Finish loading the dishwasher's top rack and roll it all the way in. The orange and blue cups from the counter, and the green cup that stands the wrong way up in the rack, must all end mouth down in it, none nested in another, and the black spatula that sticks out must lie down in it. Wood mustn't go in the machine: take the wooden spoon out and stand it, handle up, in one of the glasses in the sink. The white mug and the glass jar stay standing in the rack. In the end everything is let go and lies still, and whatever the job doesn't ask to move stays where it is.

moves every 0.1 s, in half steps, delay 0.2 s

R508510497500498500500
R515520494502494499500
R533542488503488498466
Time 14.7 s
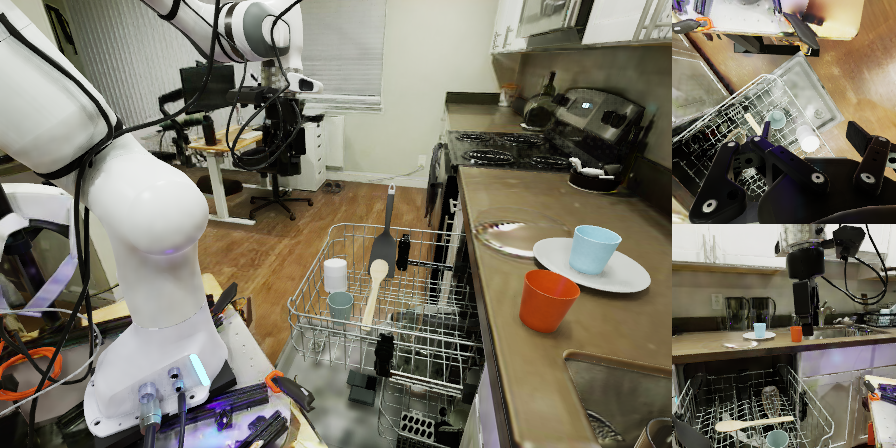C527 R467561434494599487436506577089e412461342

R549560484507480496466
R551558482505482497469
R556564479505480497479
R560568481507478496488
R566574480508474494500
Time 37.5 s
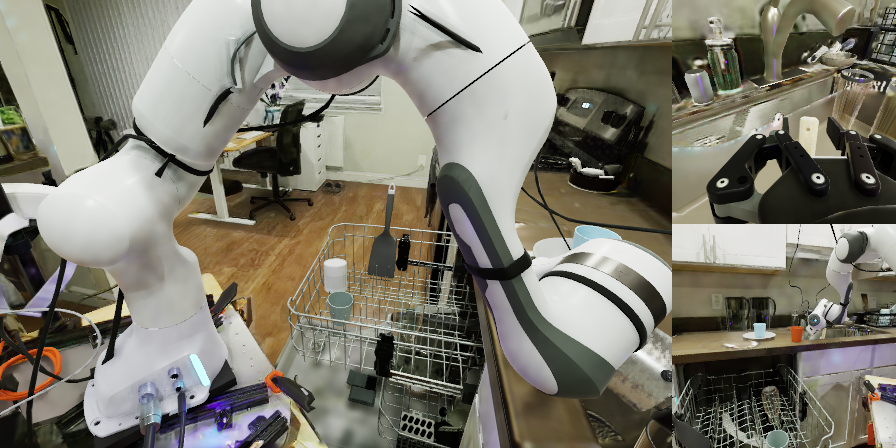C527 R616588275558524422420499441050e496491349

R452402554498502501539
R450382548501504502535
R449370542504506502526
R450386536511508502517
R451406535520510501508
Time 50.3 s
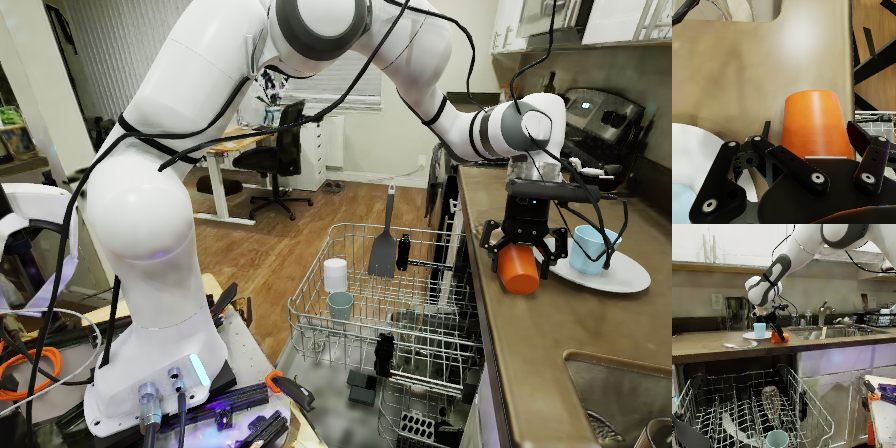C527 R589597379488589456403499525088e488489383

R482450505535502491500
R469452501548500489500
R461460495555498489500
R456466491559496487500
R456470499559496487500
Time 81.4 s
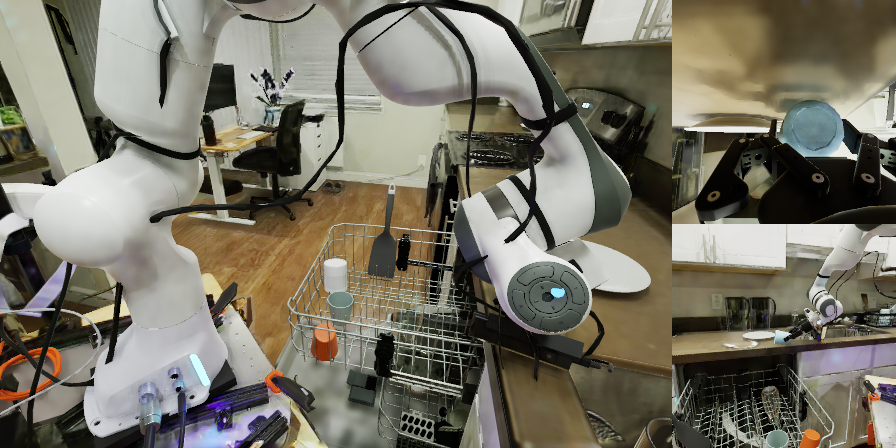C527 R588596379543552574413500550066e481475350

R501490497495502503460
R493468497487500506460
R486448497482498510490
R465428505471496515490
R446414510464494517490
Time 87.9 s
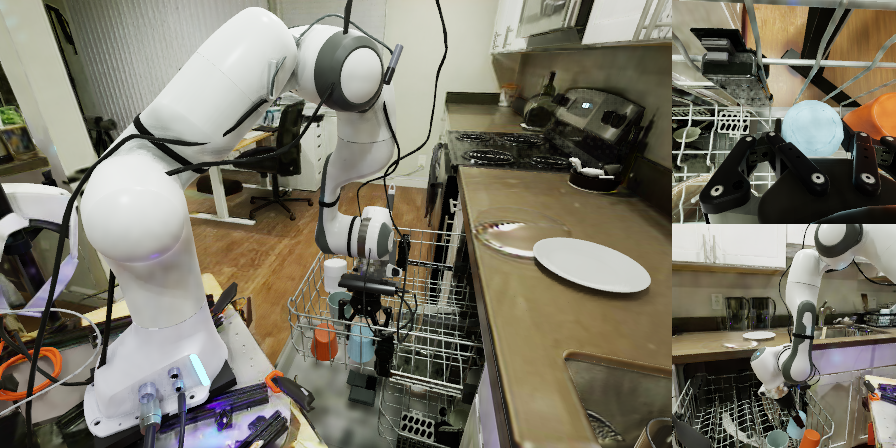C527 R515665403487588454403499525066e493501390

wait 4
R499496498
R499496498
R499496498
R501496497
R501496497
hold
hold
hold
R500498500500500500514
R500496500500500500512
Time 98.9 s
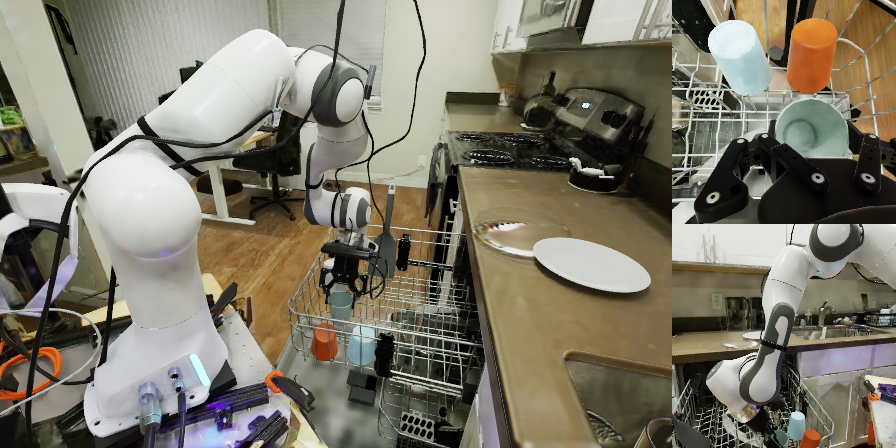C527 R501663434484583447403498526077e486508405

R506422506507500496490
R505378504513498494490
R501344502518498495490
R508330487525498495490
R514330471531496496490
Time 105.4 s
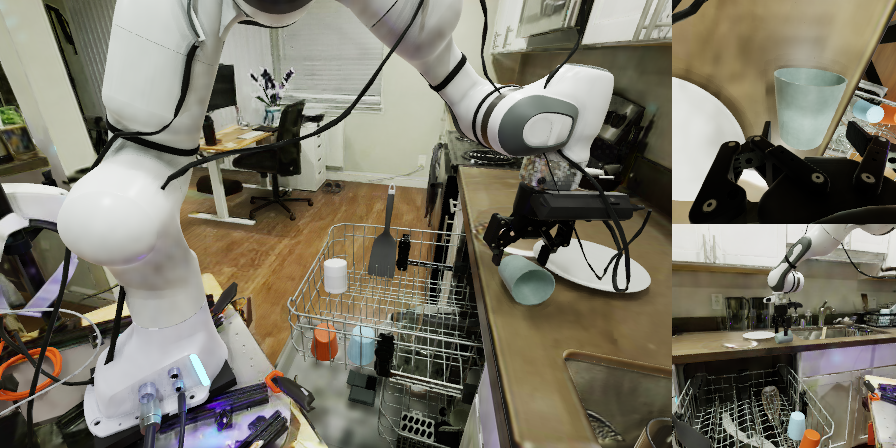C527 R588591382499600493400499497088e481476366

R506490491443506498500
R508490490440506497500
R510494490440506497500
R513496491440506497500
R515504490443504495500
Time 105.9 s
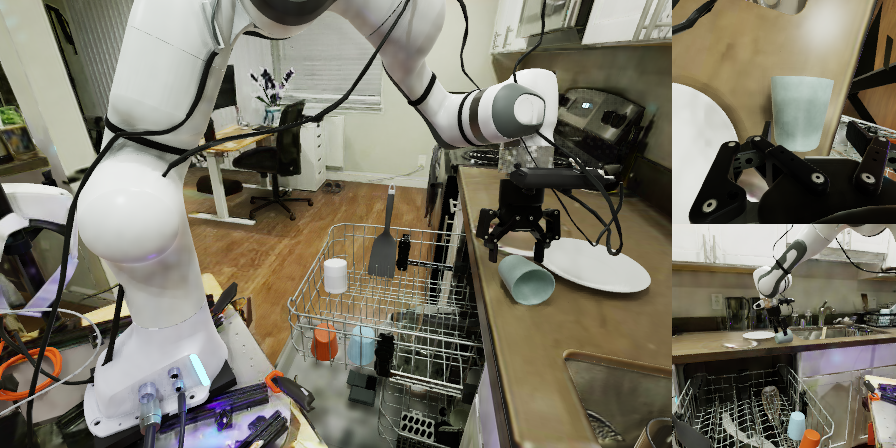C527 R586590381499591459400498497088e482480375

R517508489448504494500
R515510487455504494500
R514508488462504494500
R515504490467504494500
R513500491471504493500
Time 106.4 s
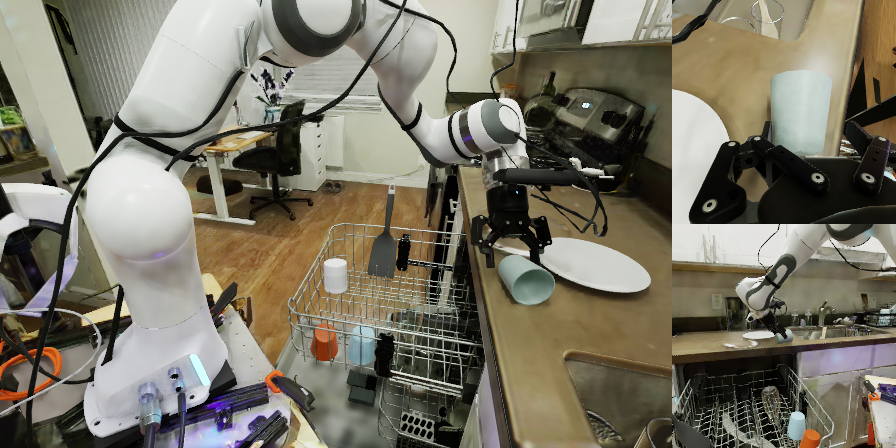C527 R586594380499575434400496498088e486489385

R512500492471504493500
R510496493476504492500
R509492496481504493500
R509488499488504493500
R509484499491504494500
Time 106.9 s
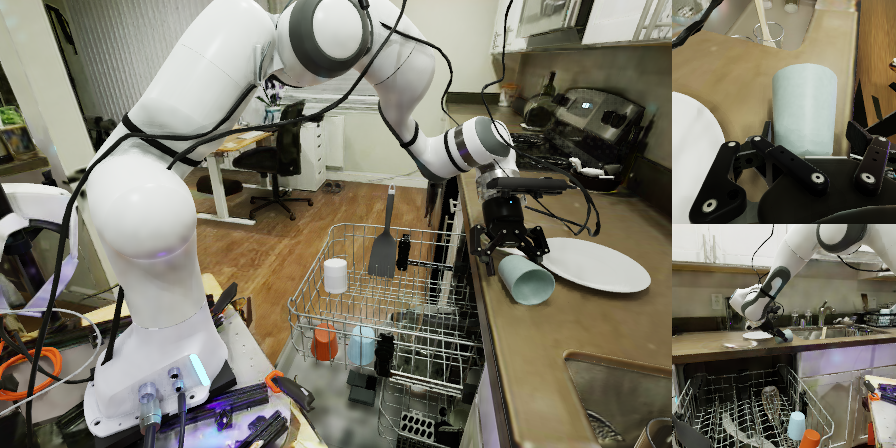C527 R587597379499565424400496498088e489495390

R508480497493504493500
R506480498494504494500
R503486501497502495500
R501492502
hold
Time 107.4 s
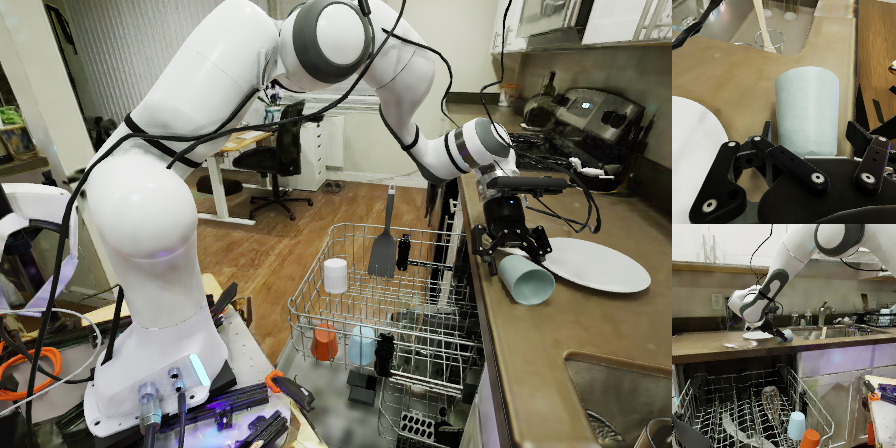C527 R588595378499563423400498500088e489496391

hold
hold
hold
hold
R497502499500500500460
R497502499500500500460
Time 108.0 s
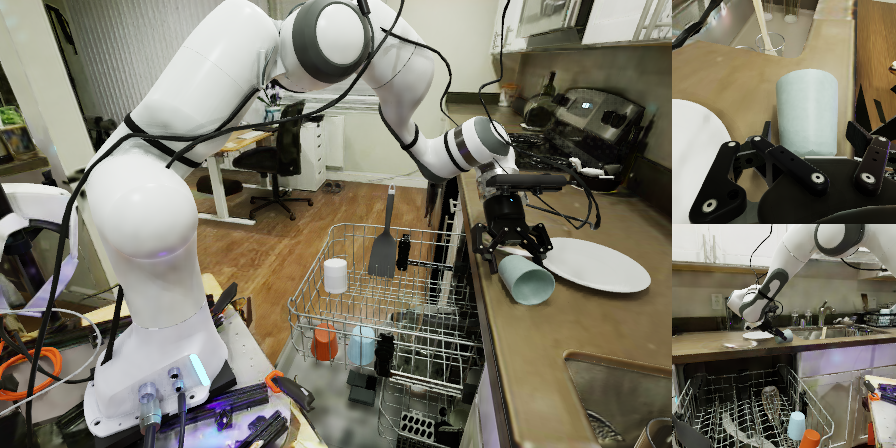C527 R588594378500563422400499500088e489496391

R497502499500500500460
R497502499500500500460
R497496499502500499460
R498488501503500501460
R494468502511502498460
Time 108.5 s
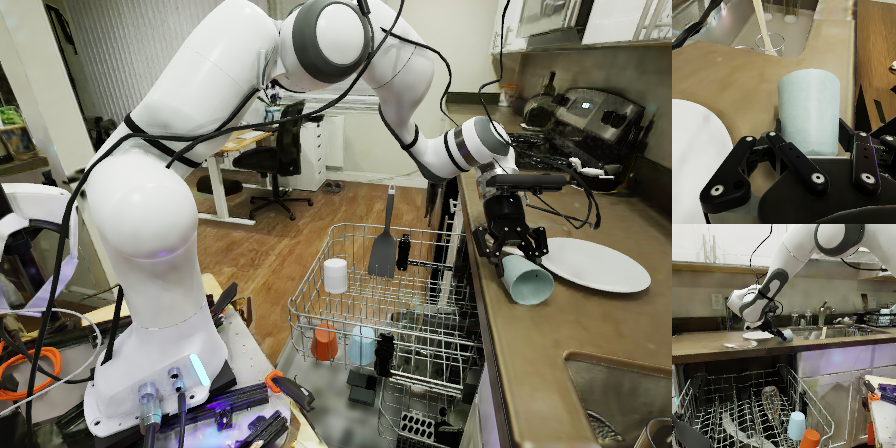C527 R588594378500563422400499500065e489496391

R491448504519504497490
R481430518532506493490
R468422531542508494490
R462436557544508494490
R459454578544506494490
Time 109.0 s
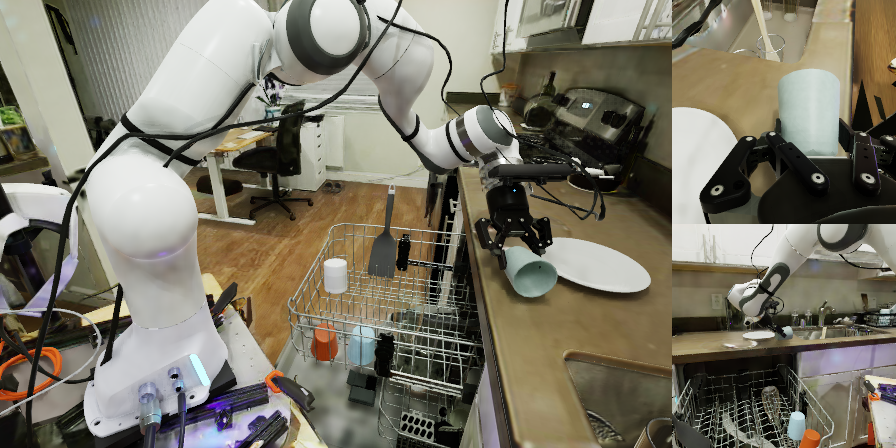C527 R588587380500568426400503503065e486492389

R465476577537504494490
R471494585531502496490
R474504590528502495490
R478508599527504496490
R483506579522502497490
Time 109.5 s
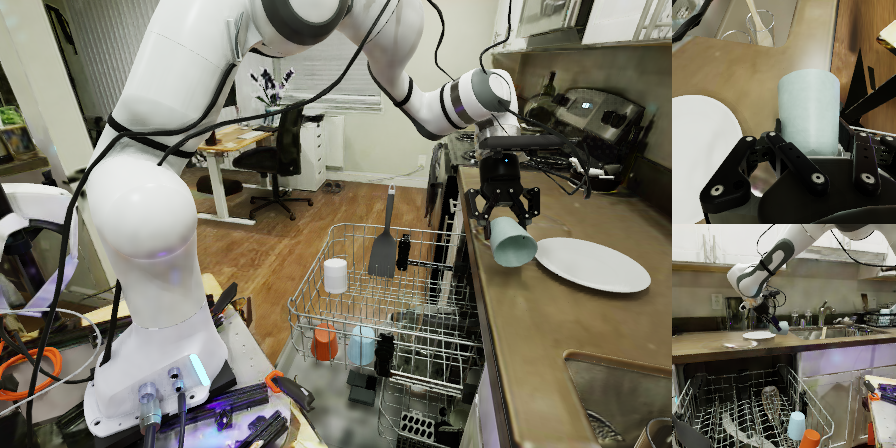C527 R583580393500580440400505507065e481484386

R487500584523502494490
R491498590523504494490
R489496602525504495490
R492494585521502495490
R495494588521502495490
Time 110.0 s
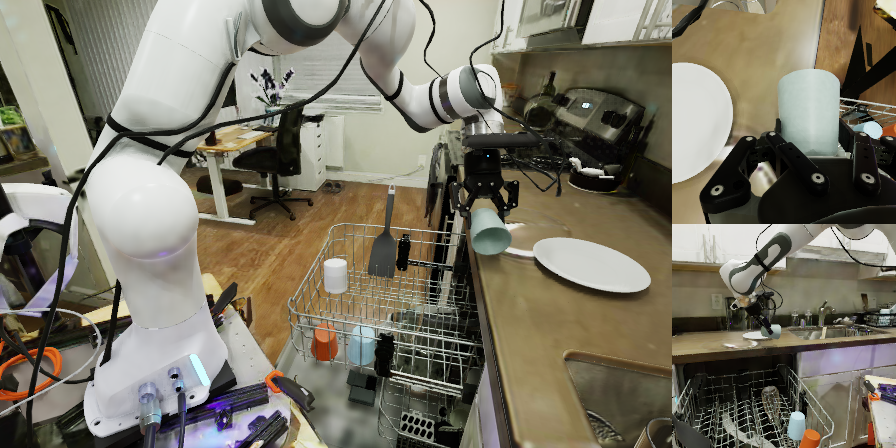C527 R578581409500585448401506509065e480483388

R495498593524504496490
R493498604525504495490
R498500586521504495490
R500502589521504495490
R500504597521504495490
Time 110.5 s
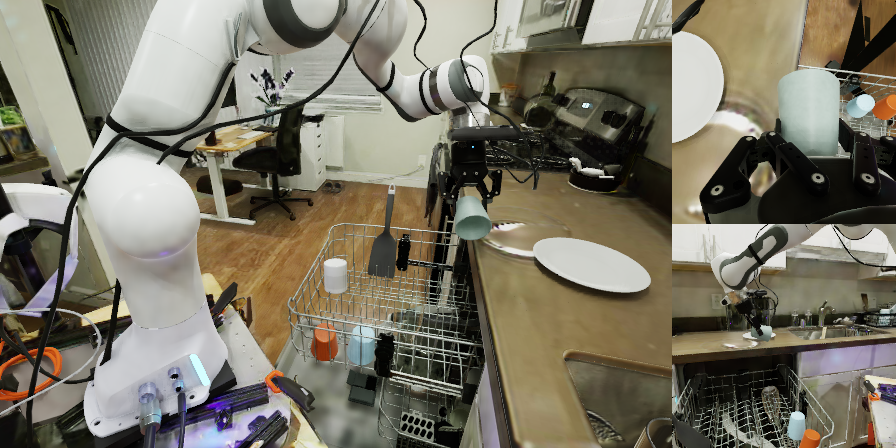C527 R575581423501589455401507512065e479484390

R500504607524504496490
R503504590519502497490
R502504593521504495490
R501502598522504497490
R499502609524504496490
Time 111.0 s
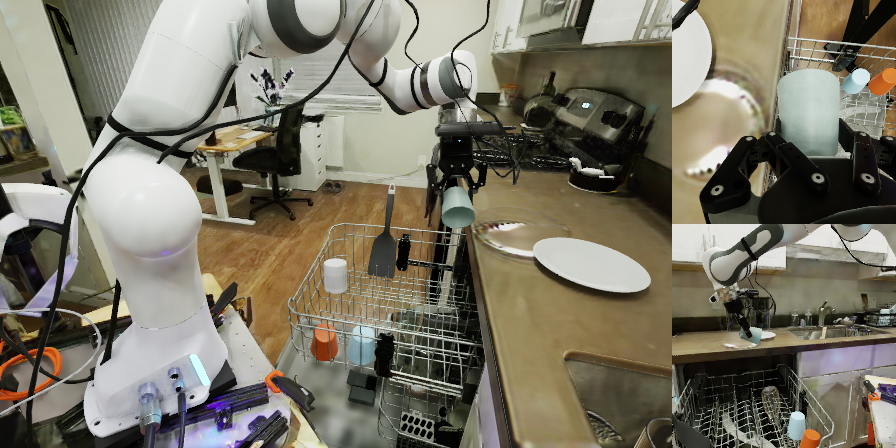C527 R572581436502592462401508514065e478485392

R503502590521504495490
R503506594524504496490
R504512599528504495490
R505514600528504495490
R506526602534506494490
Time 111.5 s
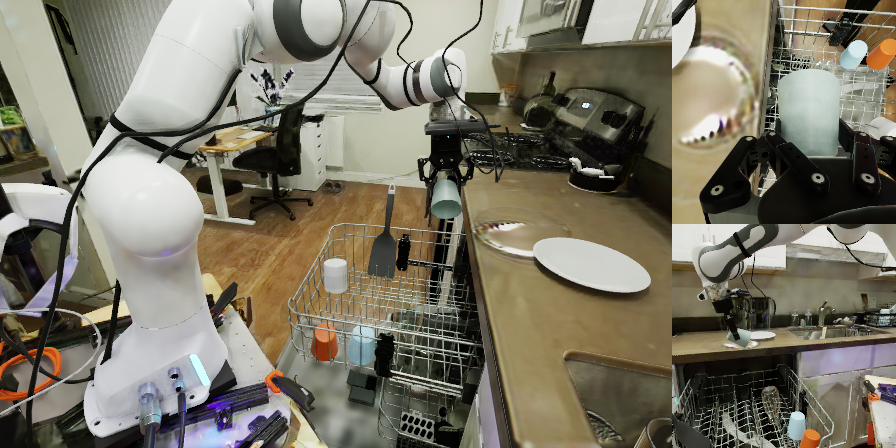C527 R570582450504596471402509517065e478487395

R507538604539508493490
R509536588536508493490
R508546579539508493490
R509552578543510492490
R508544565542510494490
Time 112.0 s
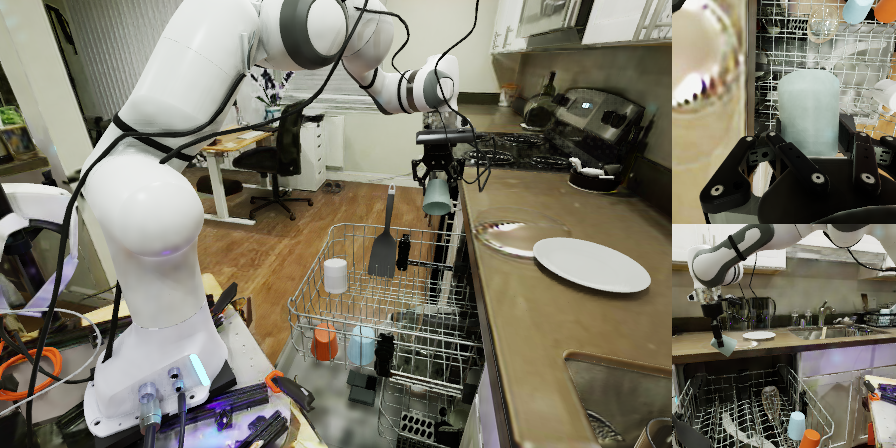C527 R570589466507599487403510521065e479490396

R509546564543510492490
R509548567545510491490
R507540560540508492490
R507544563542510494490
R507546568545510491490
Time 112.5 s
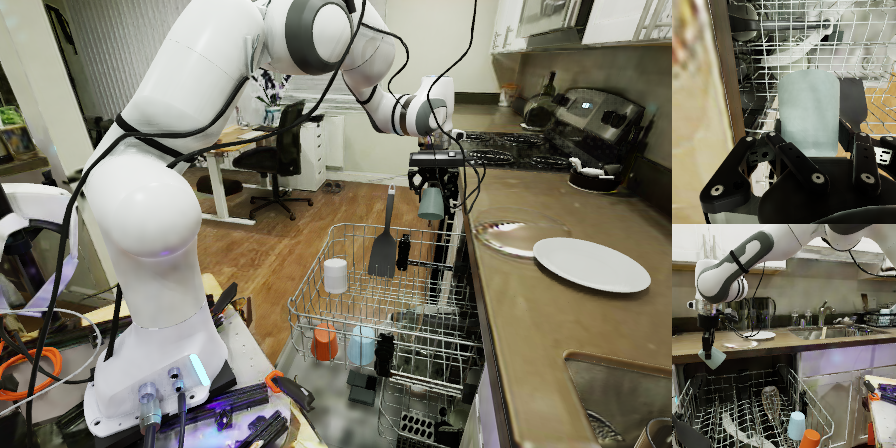C527 R571601479513598512405509529065e482492396

R509536559540510492490
R512546557540508492490
R515550558540508492490
R515542548536506493490
R517554536533506492490
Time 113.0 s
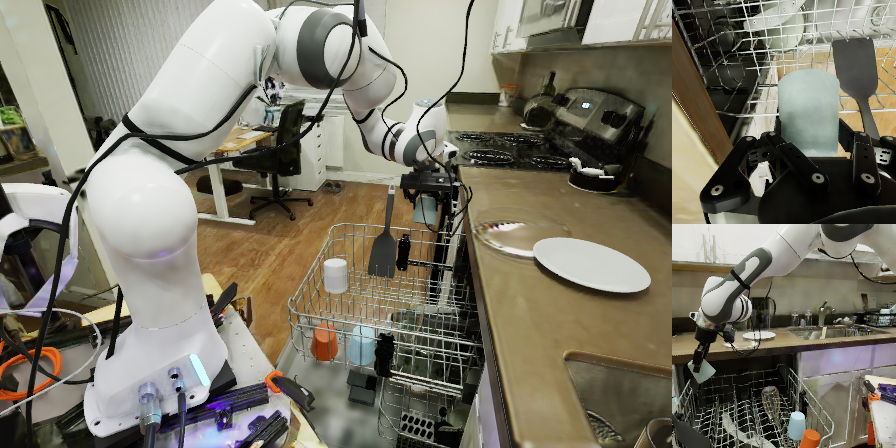C527 R571610489517594530407506536065e485497397

R517562529530504491490
R518562524528504491490
R518570517525504490490
R521574510523504492490
R523576509522504493490
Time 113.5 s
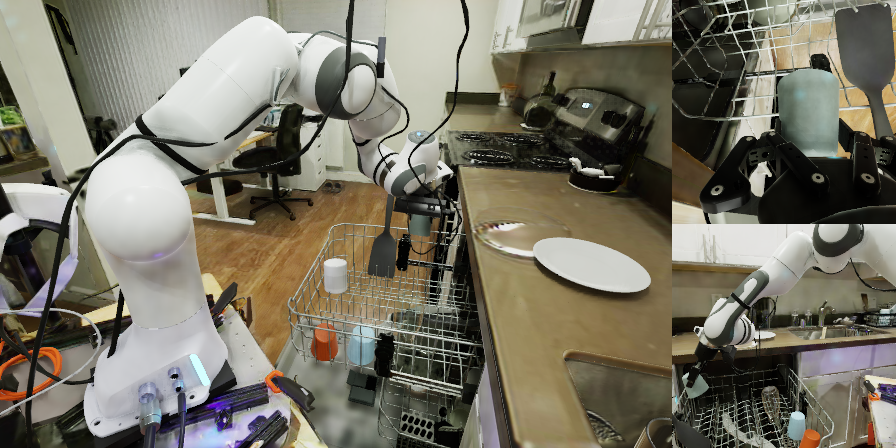C527 R570626495521587544408502540065e493508397

R526578506519504492490
R530580509516504492490
R531572510515502490490
R532572512513502491490
R532574512510502490490
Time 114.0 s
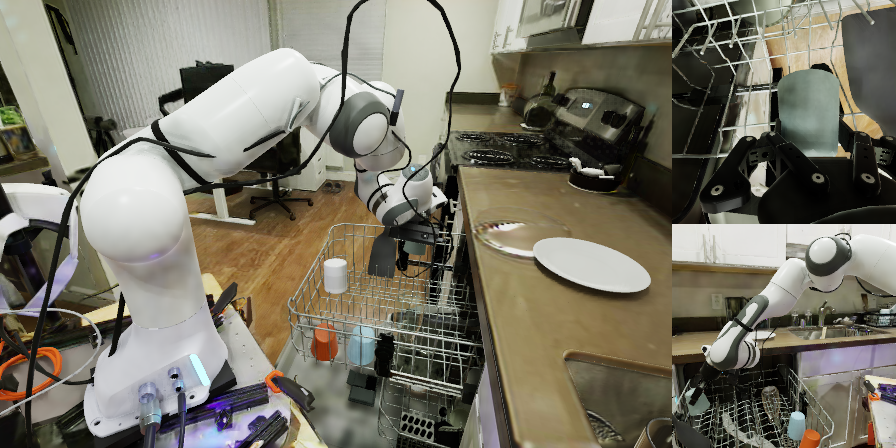C527 R569642494522584549409500541065e498520396

R536562510509502492490
R536556507508500490490
R536548507508500490490
R536542507508500490490
R535530505508502490490
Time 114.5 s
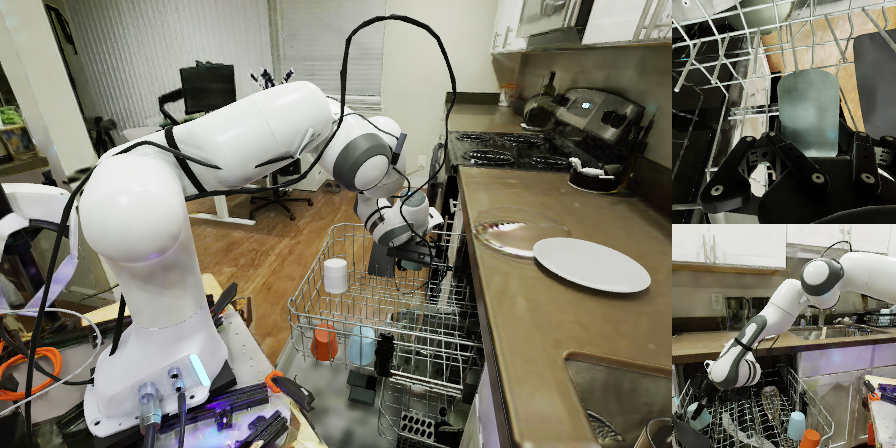C527 R569658494522584550409499541065e500534397

R537522504508502490490
R536516503506500491490
R534510504506500491490
R533508502506500491490
R530506501506500491490
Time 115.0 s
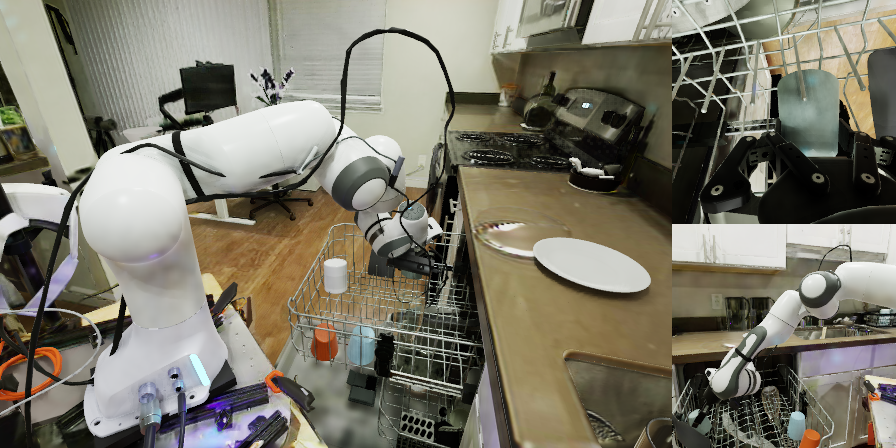C527 R570665494522583551409499541065e500541397

R529502500506500491490
R529500500504500492490
R531500499504500492490
R531496499504500492490
R528494498504500492490
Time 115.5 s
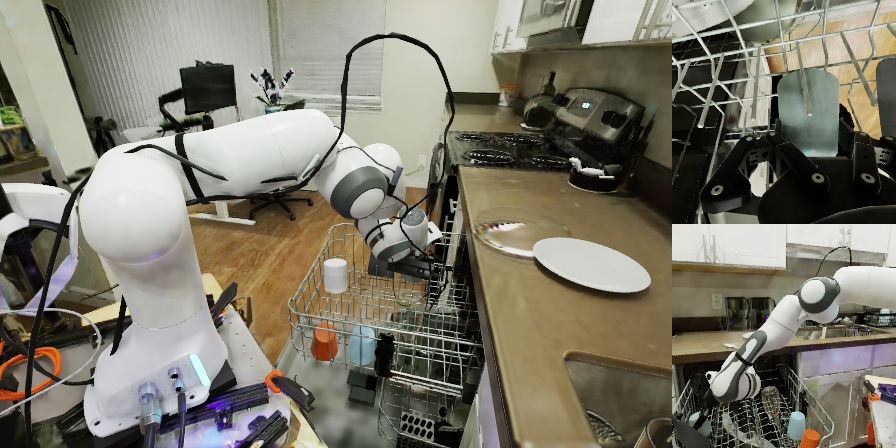C527 R570668494522583551409499541065e500545397

R525494498506500494490
R523494499506500494490
R522494497506500494490
R522494497503500493490
R521494495503500493490
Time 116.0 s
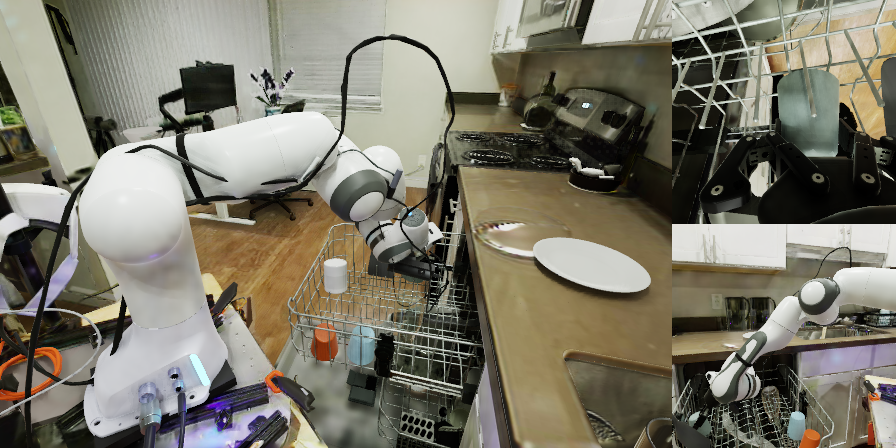C527 R571668495523583551409499541065e500546397

R516494499
R508494502
R502496503
R499496503
R498496501
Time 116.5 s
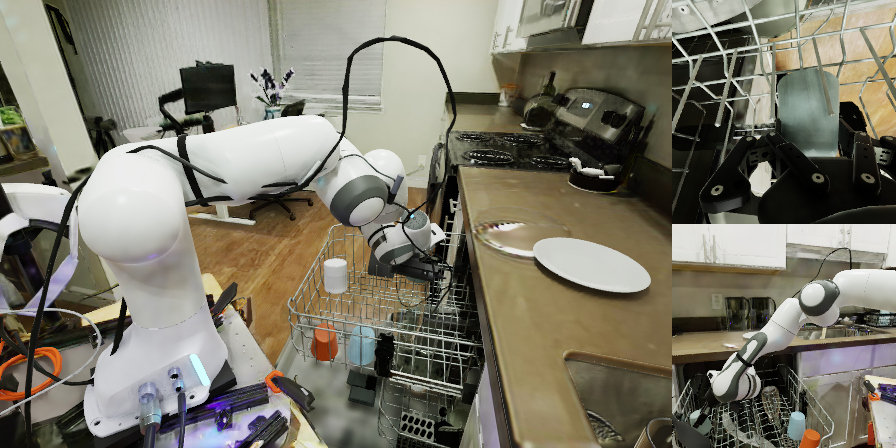C527 R574667494525581553409501541065e500547396

R498498501
hold
R497498499500500500514
R499498498500500500512
R497500499500500500512
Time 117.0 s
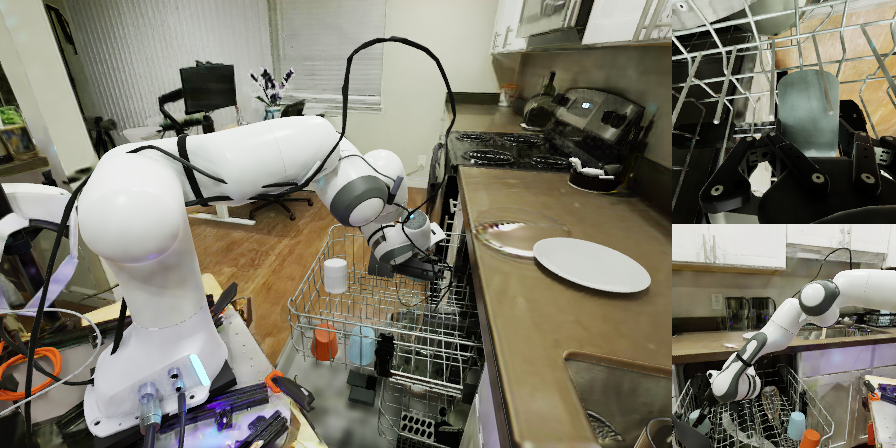C527 R574667494525581553409501541065e500547396

R497500499498500501506
R497494495
R496488493
R490468485
R487450477
R480422467
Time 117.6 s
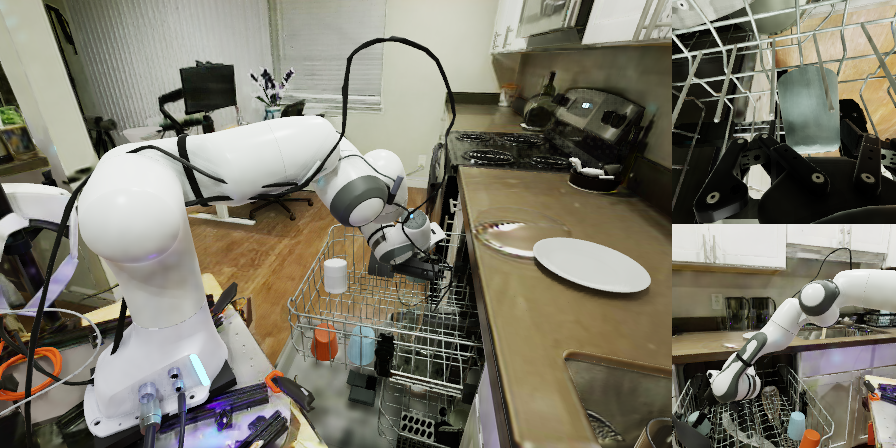C527 R574666494526581553409502542077e501545396

R476402461
R471378457
R465364456497500507500
R460352455497502507500
R457346454496502508500
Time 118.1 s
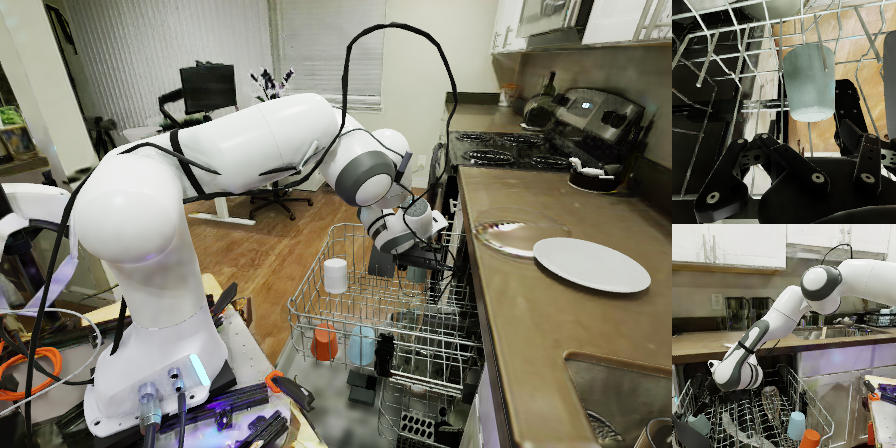C527 R574648492527579555409504541077e502529392

R446350464499500506481
R437358475502498506481
R418378497512492504484
R406394515520488501494
R406420525521486498500
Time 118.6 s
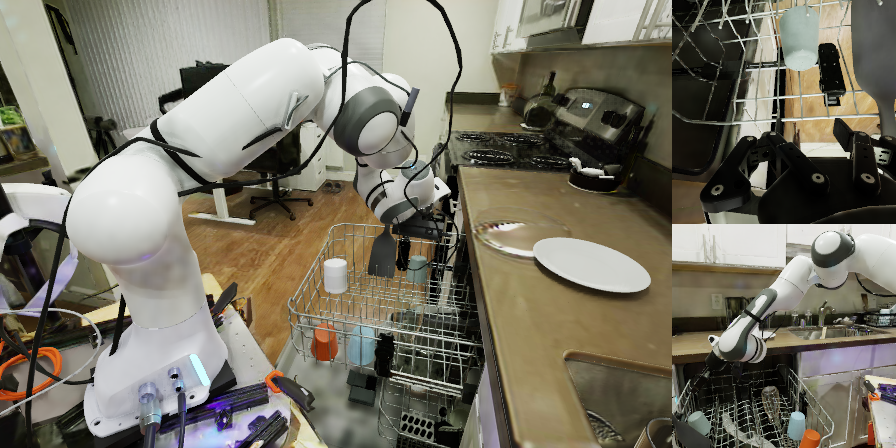C527 R569623493526577558408502538058e501511386

R413440528518486495500
R424456530515488494500
R444470521512492497500
R453478520508494497500
R464484517506496498500
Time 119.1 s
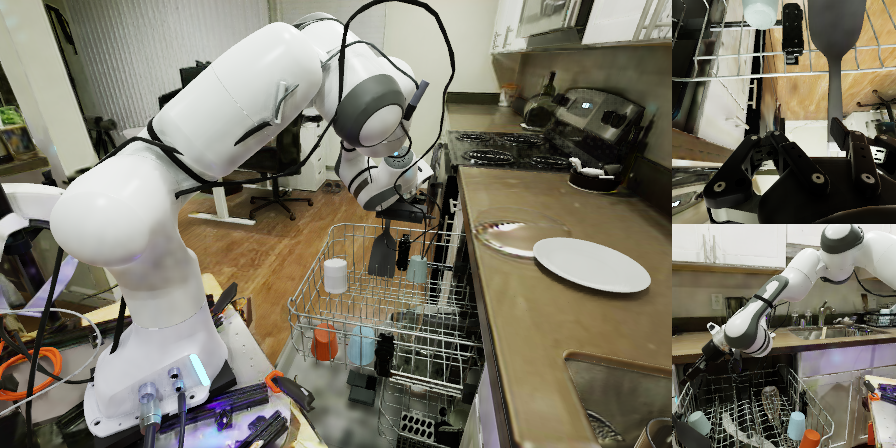C527 R553609502523567571405500531058e501505379

R468488517
R471490515503496501500
R475492512
R481494511502498499500
R481496508
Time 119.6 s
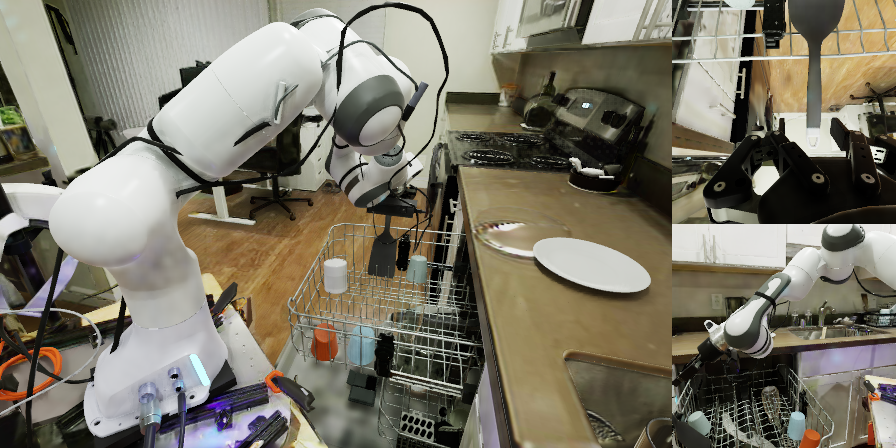C527 R548605506522564573404500528058e500505379

R483498507
R481498508
R484498508
R488500503
R493500500
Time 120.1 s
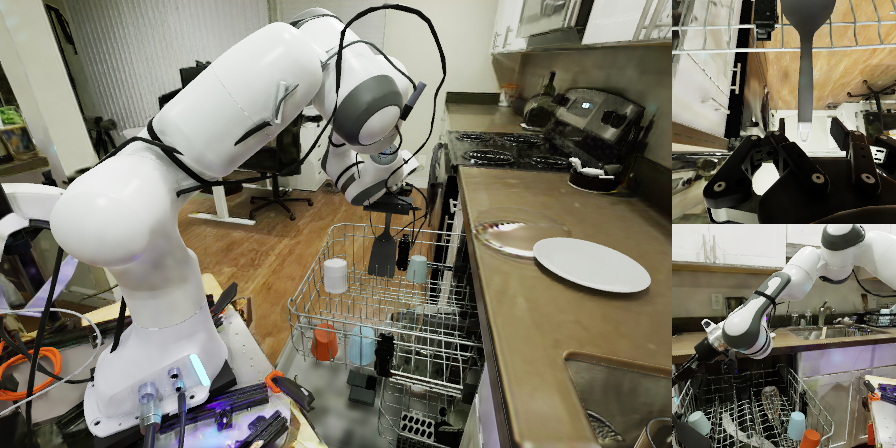C527 R545604509521563575404500527058e500505380

R498502494
R500502493
R500502493
R500502493
R500502493
R500502493
R500500493
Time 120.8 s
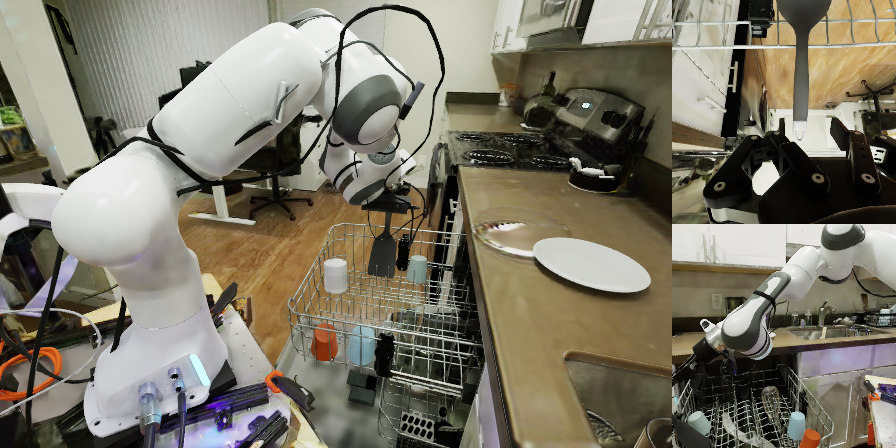C527 R545604509521563574404500527058e500504381

R499498496
R498498497
hold
hold
hold
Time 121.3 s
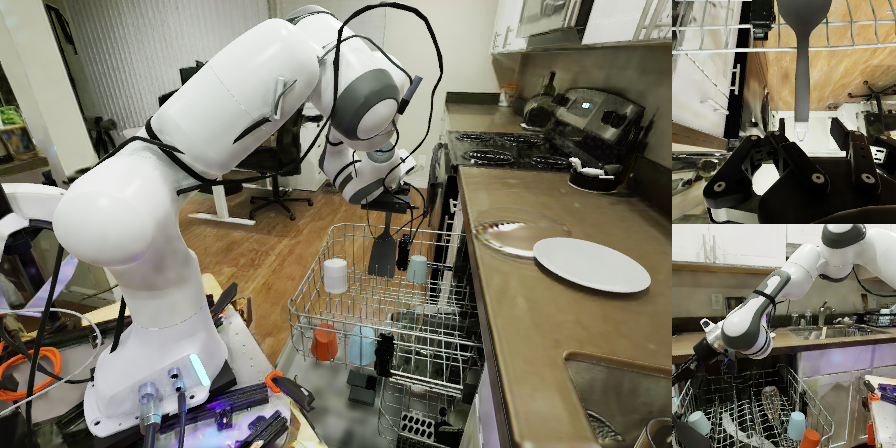C527 R545604508522564574404500528058e499504382

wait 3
R503506508
R505512514
R510528532
R516542549
R522556568
R525568577504498502500
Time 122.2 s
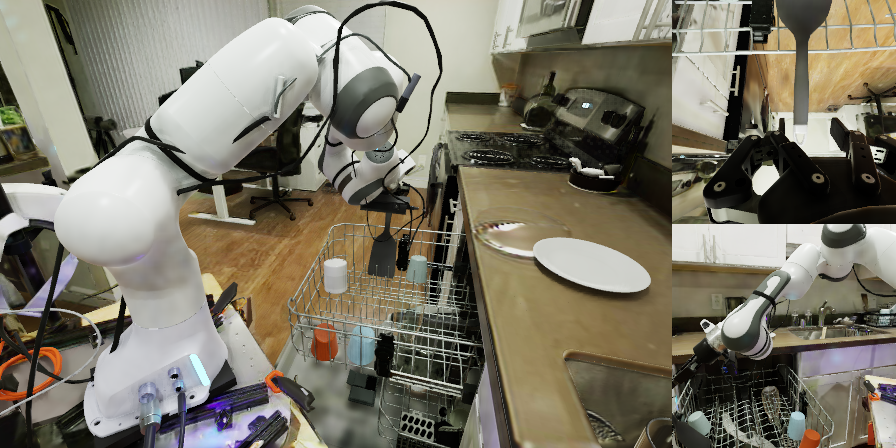C527 R545606509522565573404501528058e498505384

R526568574
R528564566
R526552550
R523540538
R518528527
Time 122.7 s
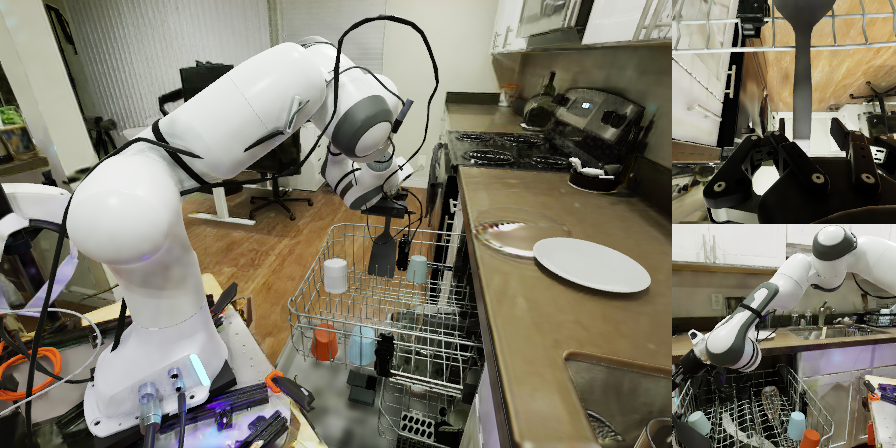C527 R546614519522564574404500529058e499513391

R515522519
R511520512
R508520509
R507520510499494498460
R506522508499494498460
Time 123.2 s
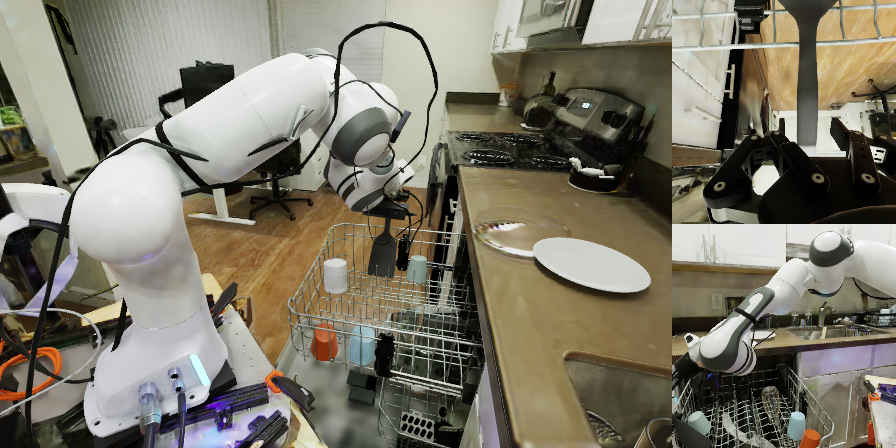C527 R548615521523563574404500530057e499518393

R506518508499496498460
R504512507500496500460
R502506506500498500465
R501500504500498500474
R501492504500498500474
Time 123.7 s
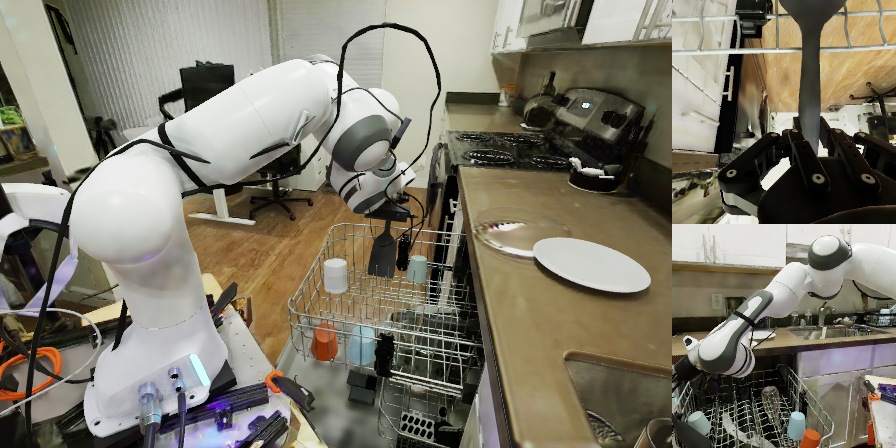C527 R549618522522564574404500528026e499519394

R501484504502498499474
R501458504
R502434506500500500490
R502392506
R499358506497502502490
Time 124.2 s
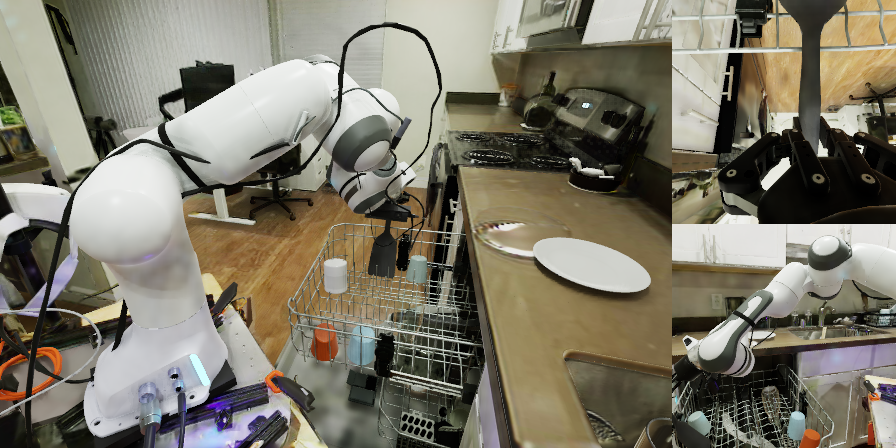C527 R549617522521564574404500527026e498517394

R492358491490504507490
R484370477482506510490
R475420449472512512490
R471462428464516515490
R466504410456520517490
